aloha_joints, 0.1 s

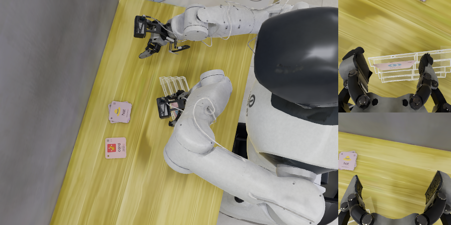R joints -76 -59 78 -115 -61 14 59, 506 -237 178, 78 15 -61, 17 -99 -3, 120. L joints -16 -105 38 -96 -144 36 68, 346 -19 110, 52 22 -83, 38 -93 -1, 91. Camera 294 298 1467, 4 -22 -97, -98 -19 0
[-0.285, -1.831, 0.666, -1.675, -2.506, 0.621, 1.183, 0.76, -1.332, -1.028, 1.365, -2.004, -1.061, 0.239, 1.026, 1.00]

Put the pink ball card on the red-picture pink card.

[-0.263, -1.824, 0.661, -1.670, -2.497, 0.627, 1.192, 0.72, -1.332, -1.028, 1.365, -2.004, -1.061, 0.239, 1.026, 1.00]
